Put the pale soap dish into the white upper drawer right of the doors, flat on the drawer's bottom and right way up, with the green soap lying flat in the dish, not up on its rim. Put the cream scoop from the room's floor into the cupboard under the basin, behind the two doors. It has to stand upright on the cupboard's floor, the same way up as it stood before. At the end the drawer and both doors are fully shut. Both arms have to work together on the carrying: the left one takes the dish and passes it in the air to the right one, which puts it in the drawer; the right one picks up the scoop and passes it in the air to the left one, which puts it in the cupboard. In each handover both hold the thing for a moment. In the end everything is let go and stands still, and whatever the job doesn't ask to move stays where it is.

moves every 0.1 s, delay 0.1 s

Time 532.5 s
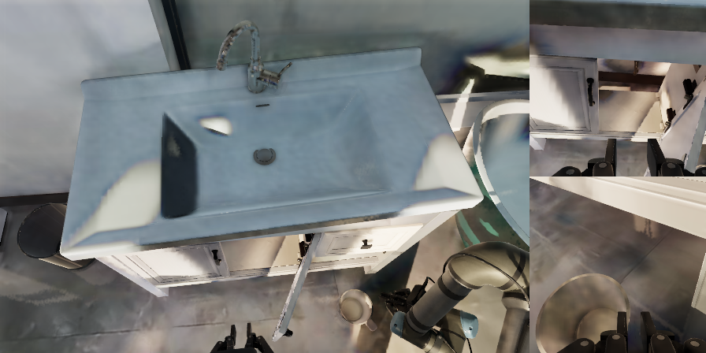C562 R616855306437566541566518573027 L490699265498569572599491512029

R479541509500500499506
R483532510500500499488
R483525510500500500488
R486519509500500500488
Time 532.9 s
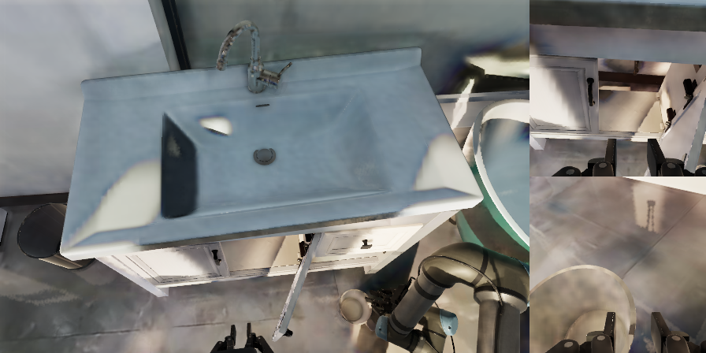C562 R609867309437566540565517574023 L490699265498569572599491512029

R486518509
R492511506
R496505503
R500500500500500500478
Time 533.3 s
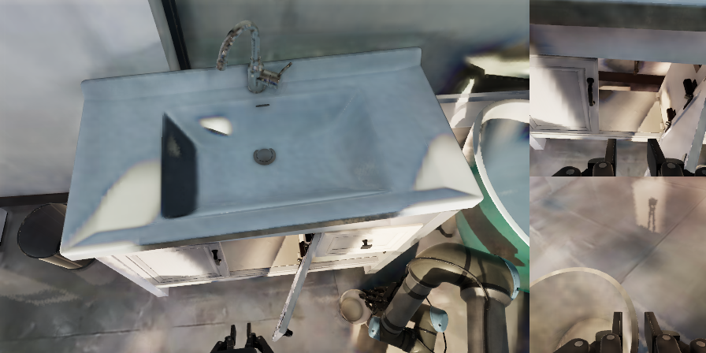C562 R606872311437566541565517574021 L490699265498569572599491512029

R500500500500500500478
R500500500500500500479
R500500500500500500493
R501500500500500500493
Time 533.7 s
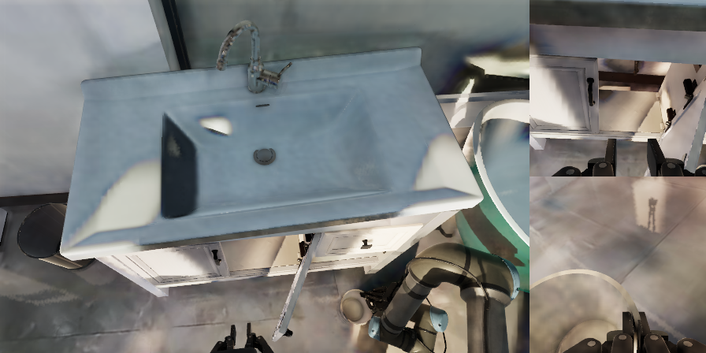C562 R605872311437566541565517574006 L490699265498569572599491512029

R501500500500500500493
R501486499 L496496504
R501471500 L492491509500500498500
R513454496 L486484516501499497500
